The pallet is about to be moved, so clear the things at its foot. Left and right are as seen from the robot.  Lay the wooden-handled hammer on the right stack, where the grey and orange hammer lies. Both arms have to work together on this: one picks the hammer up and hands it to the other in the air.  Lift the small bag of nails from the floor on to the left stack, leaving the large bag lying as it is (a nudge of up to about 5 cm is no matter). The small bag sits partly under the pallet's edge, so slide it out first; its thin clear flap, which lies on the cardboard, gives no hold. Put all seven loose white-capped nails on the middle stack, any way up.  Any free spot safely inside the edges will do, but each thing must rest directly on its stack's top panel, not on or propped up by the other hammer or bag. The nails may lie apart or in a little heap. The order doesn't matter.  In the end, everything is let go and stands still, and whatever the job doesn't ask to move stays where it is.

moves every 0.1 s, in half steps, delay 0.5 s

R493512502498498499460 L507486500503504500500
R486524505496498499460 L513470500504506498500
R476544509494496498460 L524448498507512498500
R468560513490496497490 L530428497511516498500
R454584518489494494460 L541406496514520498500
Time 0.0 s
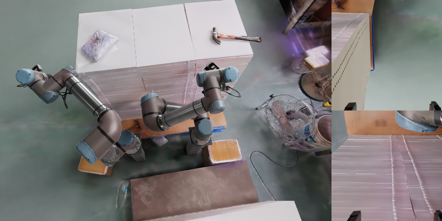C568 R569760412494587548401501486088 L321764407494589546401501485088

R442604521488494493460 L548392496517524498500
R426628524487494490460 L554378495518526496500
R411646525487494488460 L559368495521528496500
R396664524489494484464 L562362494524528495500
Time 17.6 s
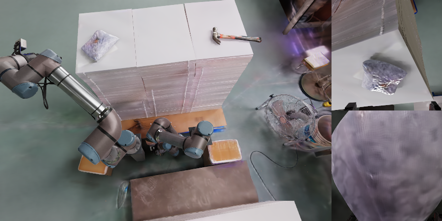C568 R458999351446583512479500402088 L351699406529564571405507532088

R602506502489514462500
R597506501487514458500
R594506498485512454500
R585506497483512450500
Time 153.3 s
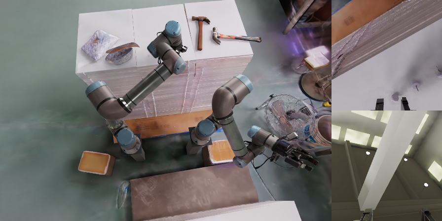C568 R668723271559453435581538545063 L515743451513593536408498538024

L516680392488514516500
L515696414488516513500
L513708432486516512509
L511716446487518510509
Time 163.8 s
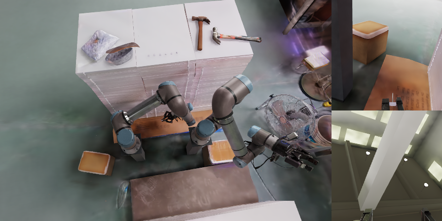C568 R668723271559453435581538545063 L486929400417550475464486592010

L494284495520494477490
L504286498520494477490
L513286500521496476490
L522286501522496477490
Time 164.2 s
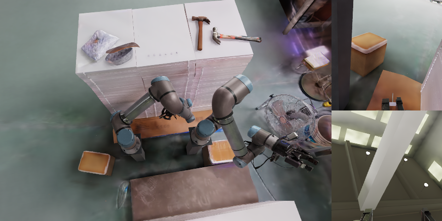C568 R668723271559453435581538545063 L481907399417551475462482591010

L529286502524496475490
L533286503524496475490
L538286506524498475490
L544288508525498474490
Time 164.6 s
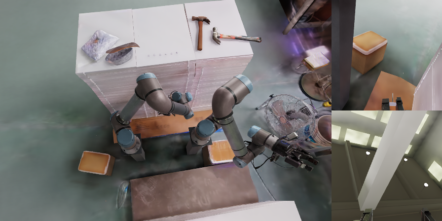C568 R668723271559453435581538545063 L481878399424561478457478588010

L546288509525498474490
L549288512525496474490
L552288514525496474490
L552288517526496472490
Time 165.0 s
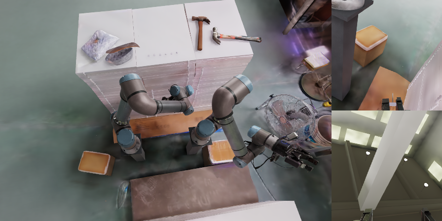C568 R668723271559453435581538545063 L484855399430569483454475585010

L556288519525496471490
L556290525525494471490
L558290529525494471490
L559292537523492470490
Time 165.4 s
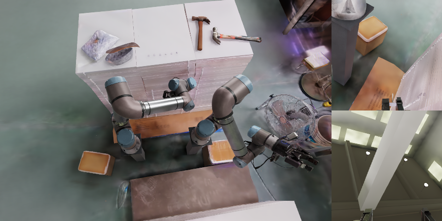C568 R668723271559453435581538545063 L489830400438578490450471582010

L560294543523490470490
L561298556521488468490
L559300565521486468490
L560308580520482467490
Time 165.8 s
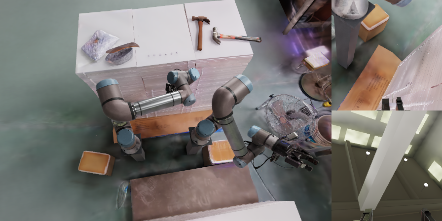C568 R668723271559453435581538545063 L497801403449586498444469577010

L562316594518480466490
L560332616515476466490
L561348634512474464490
L559378657509470464490
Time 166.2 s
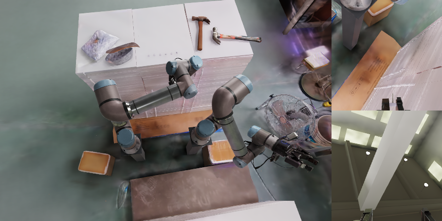C568 R668723271559453435581538545063 L504779407459591504438469573010

L557406673505468464490
L551444681499466464490
L545474682494464465490
L536506655487464470490
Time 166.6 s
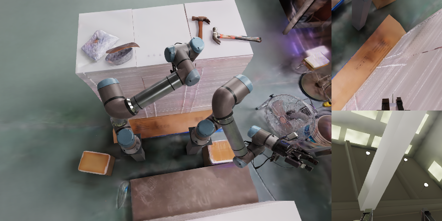C568 R668723271559453435581538545063 L511756417472596510429473565010

L528528629479466474490
L518544589483474482490
L511552556486482489490
L506552532492490494490
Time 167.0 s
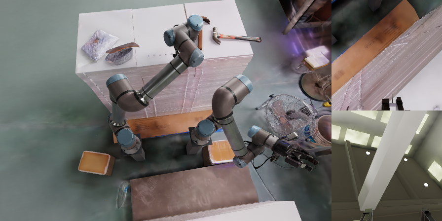C568 R668723271559453435581538545063 L520741439488599510417484553010

L504550518495494496490
L501540508
L500524503
L499514502
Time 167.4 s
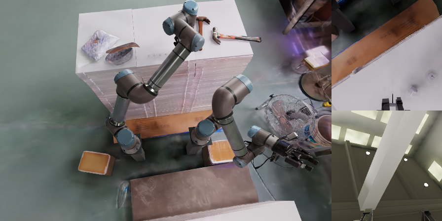C568 R668723271559453435581538545063 L523742454497600504410496543010

L500510500
L499506502
L498504499
hold
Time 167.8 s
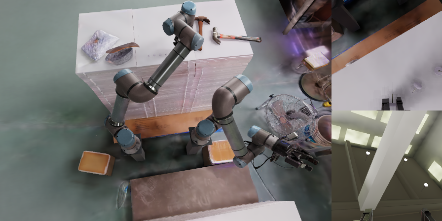C568 R668723271559453435581538545063 L524748458500600500408500539010

hold
hold
hold
hold
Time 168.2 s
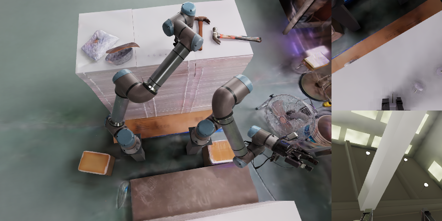C568 R668723271559453435581538545063 L524749458500600500408500539010

L499498502500500500514
L499498502500500500514
L499498502500500500514
L502500501500500500514
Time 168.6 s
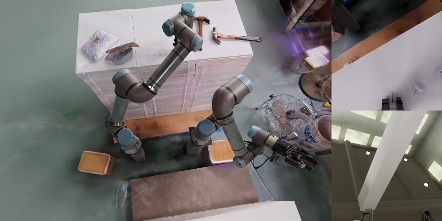C568 R668723271559453435581538545063 L524749458500600500408500538010

L502488501500500500508
L502474501
L502460501
L502450501502498501500
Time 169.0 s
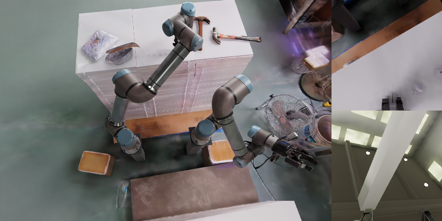C568 R668723271559453435581538545063 L524749458500600500408500538014

L502440501513490500500
L502436501525484497500
L498430499536476495526
L495422496543472493526
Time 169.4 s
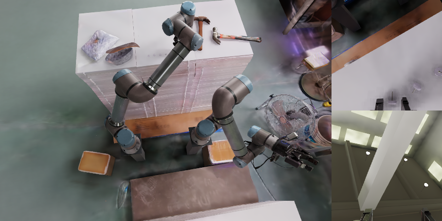C568 R668723271559453435581538545063 L524748458500600500408500538024

L476416485547470491526
L462414474550468490526
L438414456548468489515
L419414444548468489500
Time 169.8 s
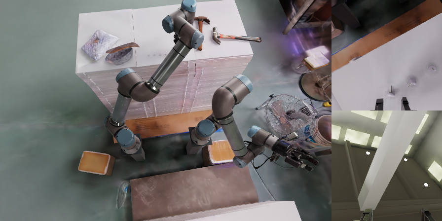C568 R668723271559453435581538545063 L524741458500600504406499535024

L408422436543472490500
L403428432540474490500
L408438436534478491500
L413446439530480493500
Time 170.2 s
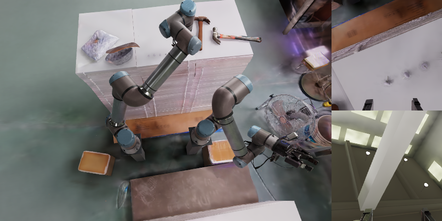C568 R668723271559453435581538545063 L522731457502597523403496523050

L424456448525484494500
L435464453522486494500
L453476467515492496500
L471484478510494497500
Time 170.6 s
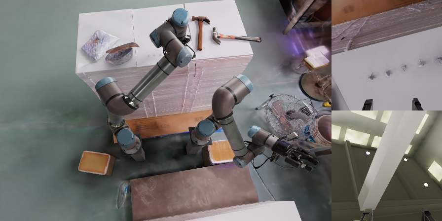C568 R668723271559453435581538545063 L511721450502591541401497510051

L484492488506498499500
L492496494
L497498498
L500500497
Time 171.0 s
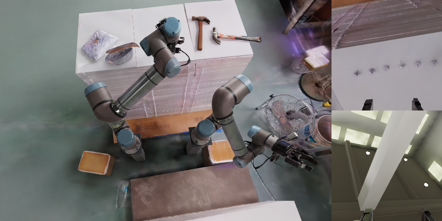C568 R668723271559453435581538545063 L503716444501586550400499503051

hold
hold
hold
hold
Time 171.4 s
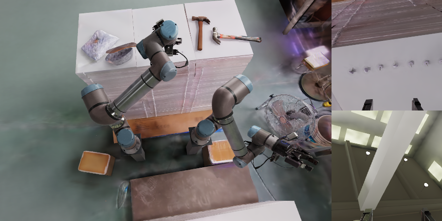C568 R668723271559453435581538545063 L499714442500584554400500501051

hold
hold
hold
hold
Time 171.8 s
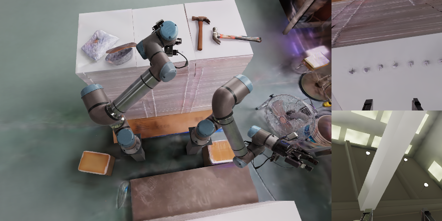C568 R668723271559453435581538545063 L499714441500584554400499501051

hold
hold
hold
hold
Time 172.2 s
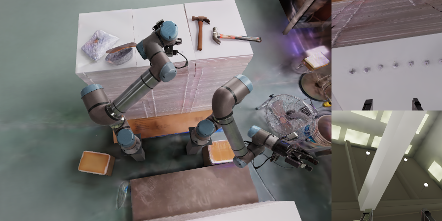C568 R668723271559453435581538545063 L499714441500584554400500501051

hold
hold
hold
hold
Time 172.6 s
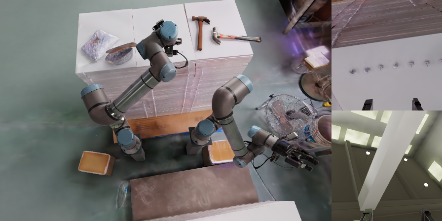C568 R668723271559453435581538545063 L499714441500584554400500501051

done
